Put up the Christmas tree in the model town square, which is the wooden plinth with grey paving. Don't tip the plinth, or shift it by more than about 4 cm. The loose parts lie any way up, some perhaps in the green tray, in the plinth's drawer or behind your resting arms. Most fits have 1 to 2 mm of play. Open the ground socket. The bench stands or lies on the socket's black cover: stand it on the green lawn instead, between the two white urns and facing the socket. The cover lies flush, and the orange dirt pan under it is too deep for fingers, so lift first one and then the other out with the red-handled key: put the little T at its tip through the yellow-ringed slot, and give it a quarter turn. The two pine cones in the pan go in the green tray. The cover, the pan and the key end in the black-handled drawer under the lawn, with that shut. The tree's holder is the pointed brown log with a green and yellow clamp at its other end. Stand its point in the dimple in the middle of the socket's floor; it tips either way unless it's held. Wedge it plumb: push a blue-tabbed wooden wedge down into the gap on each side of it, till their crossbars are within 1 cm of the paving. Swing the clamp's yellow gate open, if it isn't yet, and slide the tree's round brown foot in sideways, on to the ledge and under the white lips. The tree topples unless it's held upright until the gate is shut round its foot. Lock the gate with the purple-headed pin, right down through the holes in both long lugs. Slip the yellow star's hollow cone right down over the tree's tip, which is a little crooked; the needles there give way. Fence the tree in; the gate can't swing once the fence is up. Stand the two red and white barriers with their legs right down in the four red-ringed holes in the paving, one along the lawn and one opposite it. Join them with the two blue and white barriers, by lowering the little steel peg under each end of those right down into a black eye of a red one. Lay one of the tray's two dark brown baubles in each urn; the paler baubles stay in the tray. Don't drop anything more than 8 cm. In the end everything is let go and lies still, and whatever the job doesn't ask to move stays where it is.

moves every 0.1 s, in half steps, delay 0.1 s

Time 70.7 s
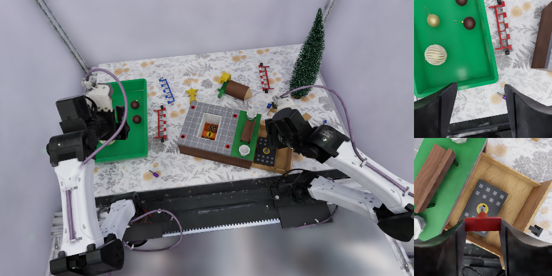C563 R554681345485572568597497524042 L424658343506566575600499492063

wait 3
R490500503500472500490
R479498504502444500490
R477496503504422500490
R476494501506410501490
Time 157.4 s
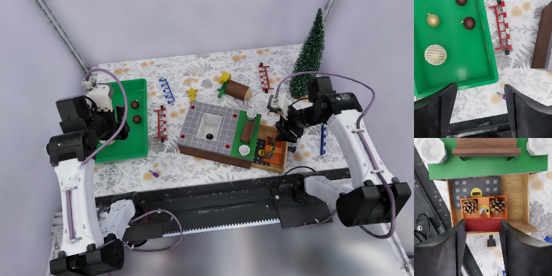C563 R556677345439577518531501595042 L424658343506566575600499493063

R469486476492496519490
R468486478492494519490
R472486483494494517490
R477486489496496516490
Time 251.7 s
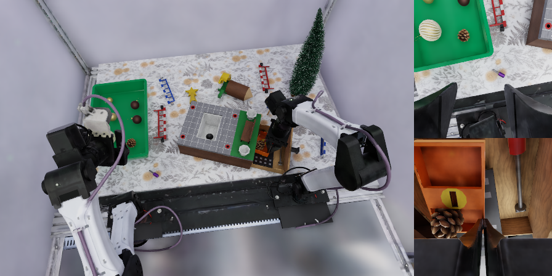C563 R557706341499600502592502461003 L427658323507566575600499491063

R535500480502472498498
R532502484502476498498
R530506485502480498498
R523506491500488498498
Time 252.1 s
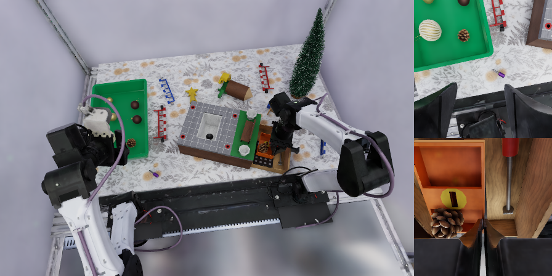C563 R560706340498600503596502472003 L427658323507566575600499491063

R519506492500494498498
R517506492
R515506494
R515506494
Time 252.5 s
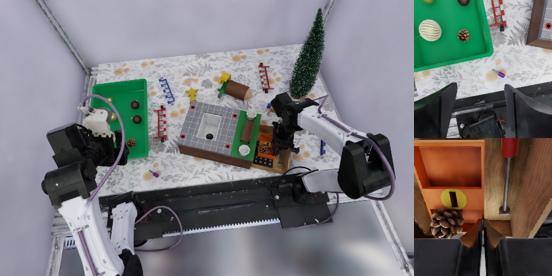C563 R561706339498600504597503476003 L427658323507566575600499491063

R515506494
R515504494
R513504493
R509504495
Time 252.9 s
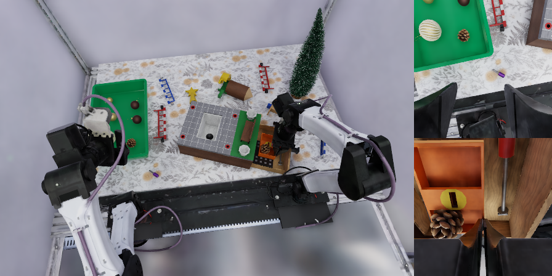C563 R562706339497600504597504475002 L427658323507566575600499491063

R507504495
R507504495
R507504495
R507504495
R507504495
R507504495
R507504495
R507504495
R507504495
R507504495
R507504495496500498514
R507504495496500498511
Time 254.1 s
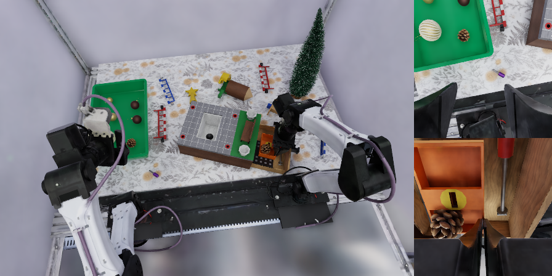C563 R562706339497600504597504475003 L427658323507566575600499491063

R504504496498500498510
R495494505
R491492511
R489492511
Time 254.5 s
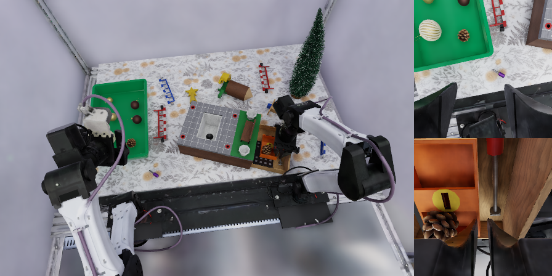C563 R564707337501600502597500476014 L427658323507566575600499491063

R489476509503502506500
R487458507501502506500
R485436510505500507500
R484420514507500509500
R477420556521498507500
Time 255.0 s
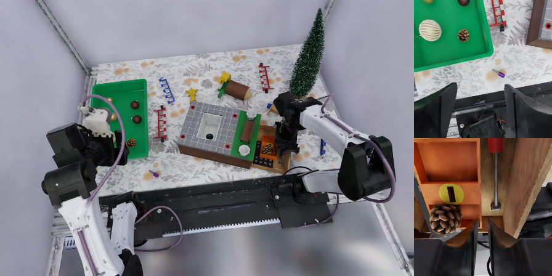C563 R563701339500600503597501476014 L427658323507566575600499491063

R471422595534496506500
R463448558507498505500
R461476505477502503500
R466498466461502503540
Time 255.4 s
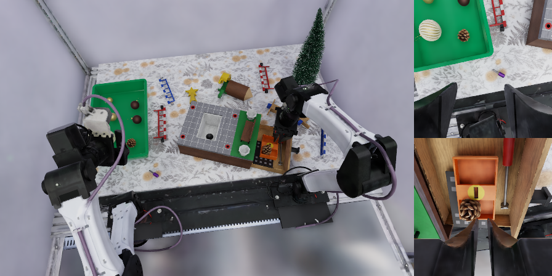C563 R560692349498600510597504476014 L427658323507566575600499491063

R468502448459504505540
R474494467477504507540
R477488491493502509514
R479488504501502508510
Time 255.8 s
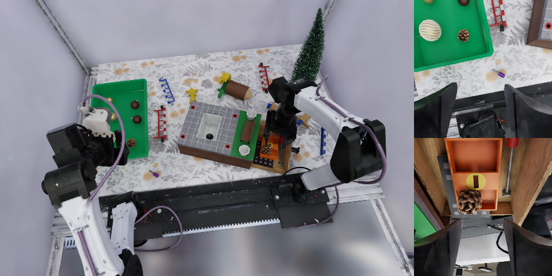C563 R558694343499600493597499476064 L427658323507566575600499491063

R481490506503502506500
R481490506503502506500
R483490506503502506500
R483490504503502506500
R481490506503502506500
R483492504503502506500
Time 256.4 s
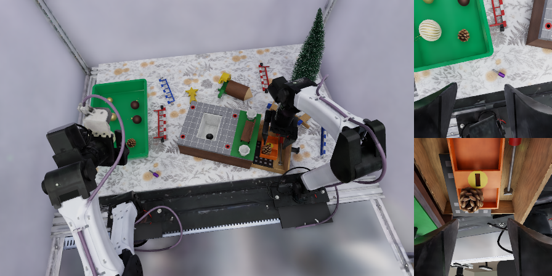C563 R558694343498600493597500476066 L427658323507566575600499491063

R487494505
R494498501
hold
hold
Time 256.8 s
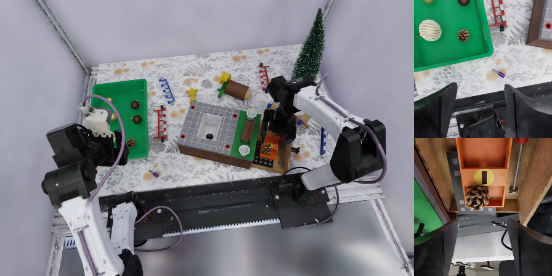C563 R556693343496600494597502475066 L427658323507566575600499491063

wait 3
R499516508508500499500
R496534514512500497500
R497550506513500495500
R501560492505500493500
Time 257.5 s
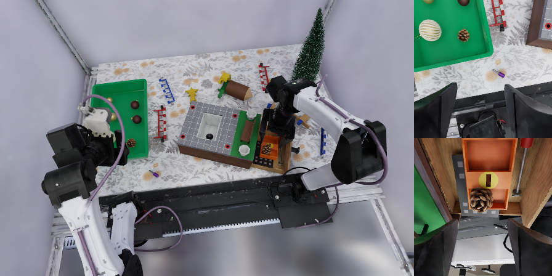C563 R554695344494600498597505476066 L427658323507566575600499491063

R506554487501500492500
R507544489
R511530489499500494500
R516522486495500493500
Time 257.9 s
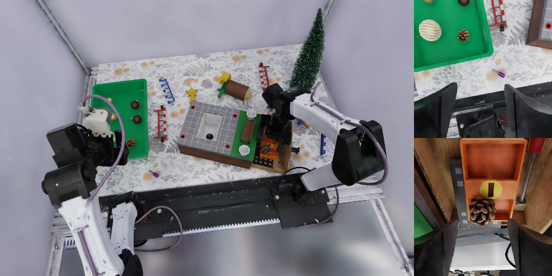C563 R554701343496600498597504476066 L427658323507566575600499491063

R516514488495500493500
R516514488495500493500
R516514488495500493500
R516514488495500493500
R516514488497500494500
R516514488495500493500
R513512489497500494500
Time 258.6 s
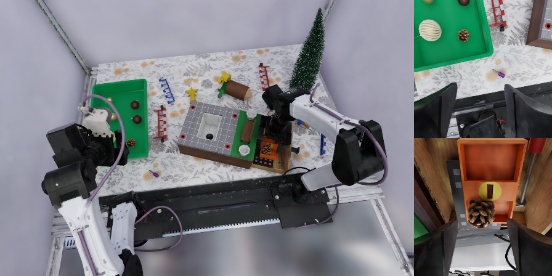C563 R555702342497600497597503476066 L427658323507566575600499491063

R509506495
R506504497
R504502498
hold
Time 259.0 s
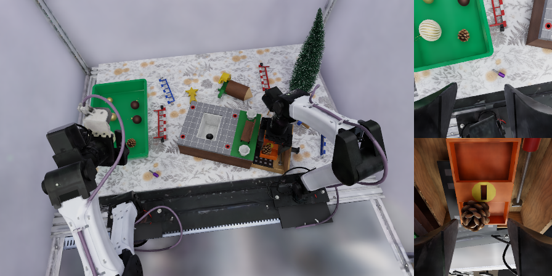C563 R556703341499600496597500476066 L427658323507566575600499491063

hold
hold
R498500500500500500476
R498500500500500500476
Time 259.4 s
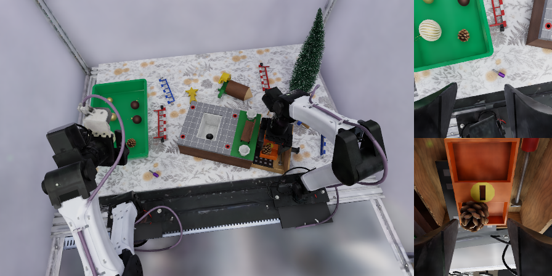C563 R556703341499600496597500476060 L427658323507566575600499491063

R500500500500500500482
hold
hold
hold
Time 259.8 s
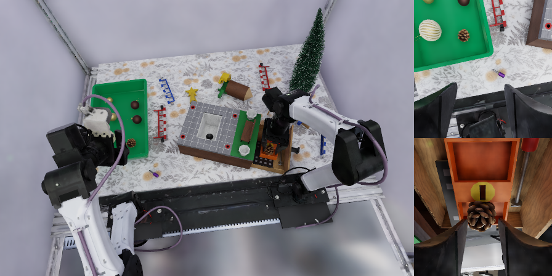C563 R556703341499600496597500476042 L427658323507566575600499491063

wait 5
R495506505504500502500
R493512511506500503500
R493518509
R495518505
R498514498500500500500
R501506492498500500500
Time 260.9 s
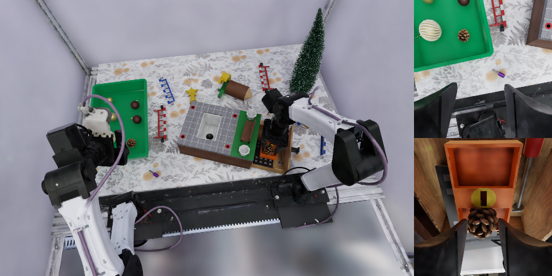C563 R556705341498600497597501476042 L427658323507566575600499491063

R500500496
hold
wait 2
R498500498498500500460
R498500498500500500460
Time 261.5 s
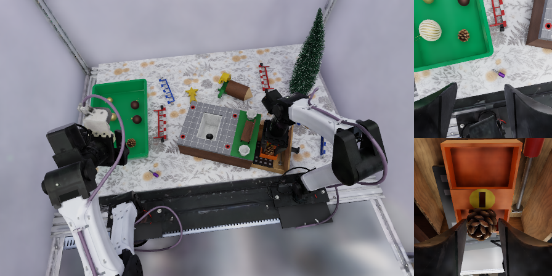C563 R556706341498600497597501476036 L427658323507566575600499491063

R498500500500500500465
R498500500500500500465
R498500500500500500465
R504488500
R508474501498500500490
R507464505
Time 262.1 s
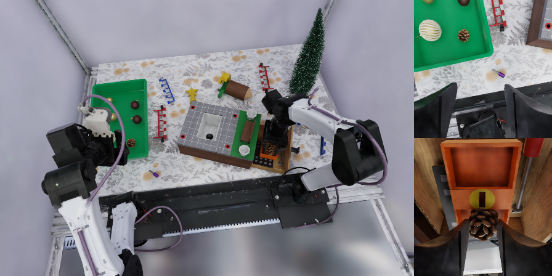C563 R556705340499600497597501476036 L427658323507566575600499491063

R507454507
R502450516
R502450518504500502490
R504462515
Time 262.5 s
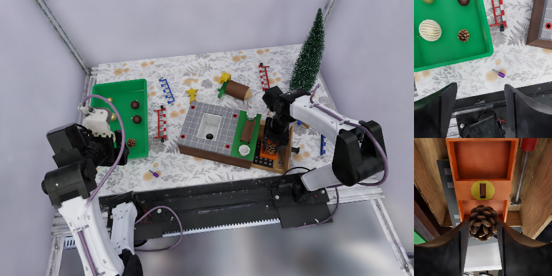C563 R556700342498600497597501476036 L427658323507566575600499491063

R505474509
R506482503
R505486505
R503486506
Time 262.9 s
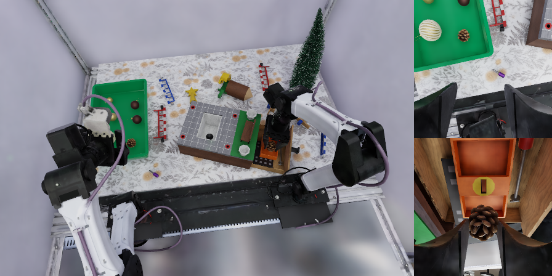C563 R556699342498600497597501475036 L427658323507566575600499491063

R503486508
R501486506
R502490504
R500496500
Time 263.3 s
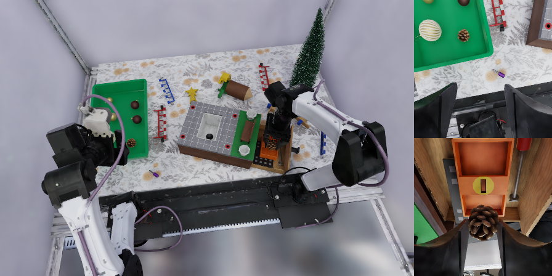C563 R556697343498600498597502476036 L427658323507566575600499491063

hold
hold
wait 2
R500484496498500500490
R505468493
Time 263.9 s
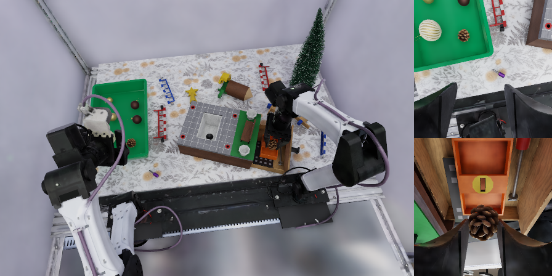C563 R556697343498600497597501476036 L427658323507566575600499491063

R505438493496500498490
R505420491
R491396507500492500490
R477384523504484500490
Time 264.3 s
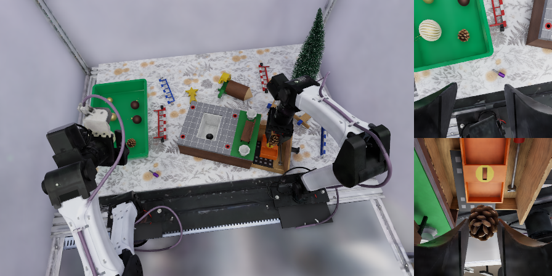C563 R556685345497600500597503476036 L427658323507566575600499491063

R442406562515468506490
R413440592521456507490
R387480601524446505490
R374496610527444507490
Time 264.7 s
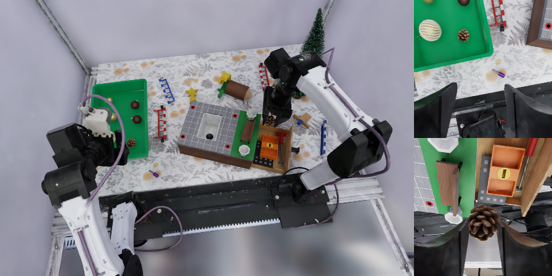C563 R546670356492599510599509493036 L427658323507566575600499491063

R360500612533444510490
R352498613539446513490
R338498612543444515490
R328498611546444518490
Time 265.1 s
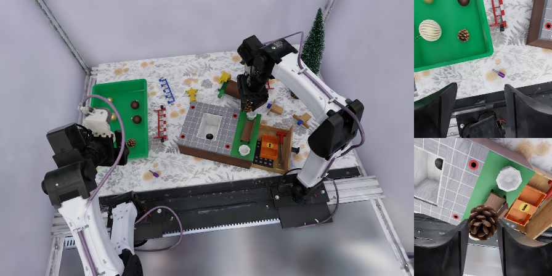C563 R526669371482596521597513522036 L427658323507566575600499491063

R321502602548446518490
R316506591548448518490
R312512574548450518490
R307516566548450520490
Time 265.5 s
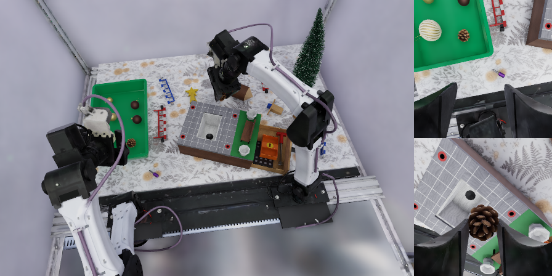C563 R501670382468589532586514549036 L427658323507566575600499491063

R304522553548452520490
R303524545548454522490
R301526533548456524490
R300524521547456526490
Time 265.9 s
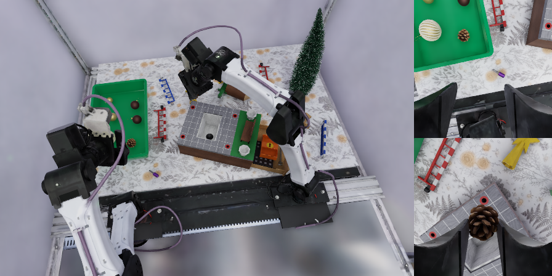C563 R476675386454581537571509570036 L427658323507566575600499491063

R300522507549456528490
R299518496549456530490
R301518480551458530490
R302514471551458532490
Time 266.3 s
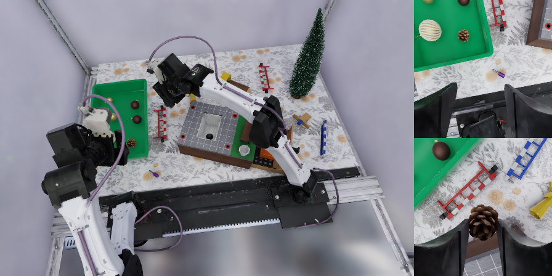C563 R451681384439570538553500585036 L427658323507566575600499491063

R312518454548460534490
R318518442546462534490
R340512441542468533490
R356504445538472535490
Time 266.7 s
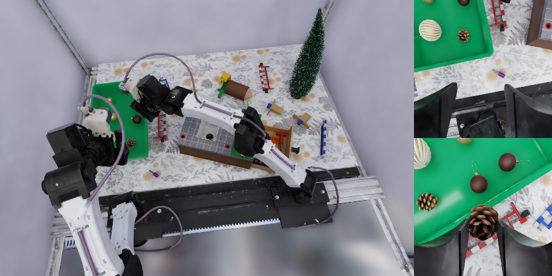C563 R427689374426558535535489593036 L427658323507566575600499491063

R388508457530480532490
R411512471525486531490
R439530487517492524490
R458558495512496518490
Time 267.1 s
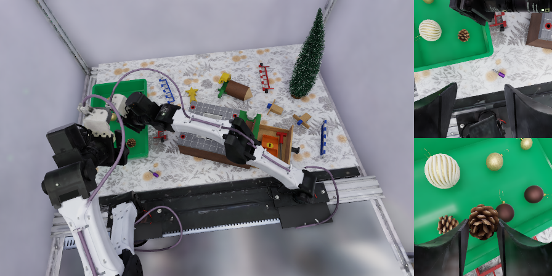C563 R416691368418547533528482594036 L427658323507566575600499491063

R472578495507498511490
R479576493503498506490
R479552491503500508490
R481534492503500506490
